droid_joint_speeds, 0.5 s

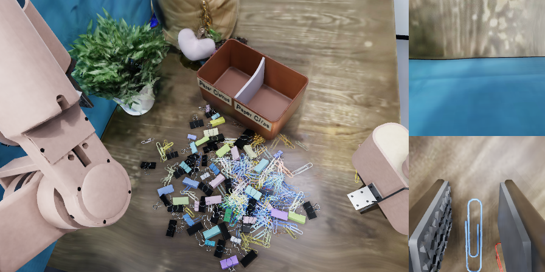R joints -29 95 29 -58 49 97 -70, 441 -92 12, 0 0 -100, 85 53 0, 23. L joints -143 -102 -116 98 -137 138 133, 423 412 211, 0 -1 -100, -100 1 0, 82. Camera 267 121 592, 40 18 -90, 21 -97 -11

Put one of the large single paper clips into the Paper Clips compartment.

[0.00, -0.01, 0.01, -0.01, 0.00, 0.00, -0.01, 0.93, 0.00, 0.00, 0.00, 0.00, 0.00, 0.00, 0.00, 0.00]
